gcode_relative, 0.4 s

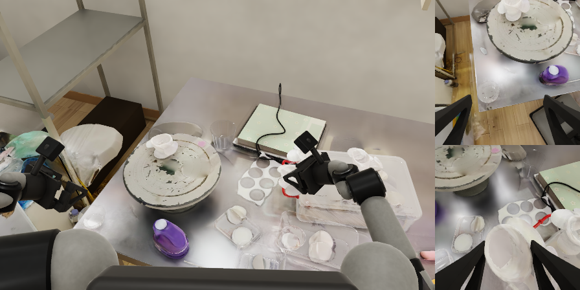R 521 -165 204, 52 58 -62, 74 -68 -1, 53. L 413 385 270, 62 -35 -71, -50 -87 -1, 88. Camera -92 -7 906, 71 5 -70, 4 -100 -3

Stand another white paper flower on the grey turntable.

T1 G91 G1 X1.5 Y57.5 Z4.2 A0.1 B0.3 C0.9 S48.3
T2 G91 G1 X0.0 Y0.0 Z0.0 A0.0 B0.0 C0.0 S89.8
